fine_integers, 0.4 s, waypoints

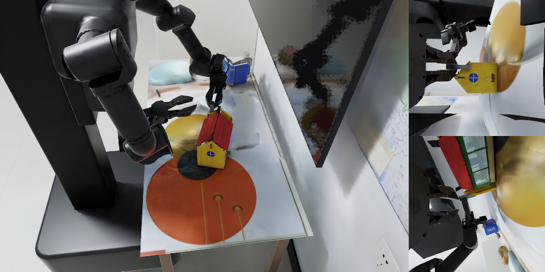R 238 135 184, 92 39 -7, -35 87 34, 33. L 328 152 160, -29 -95 -14, 96 -29 -1, 16. Camera 194 -895 1032, 7 70 -71, 100 -9 0
23785,13538,18430,-487,16669,5732,3286,32762,15233,16025,15403,11533,-13474,1614

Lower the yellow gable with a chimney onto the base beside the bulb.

23777,13520,18410,-483,16684,5725,3304,32842,15519,16077,15206,11390,-13644,0
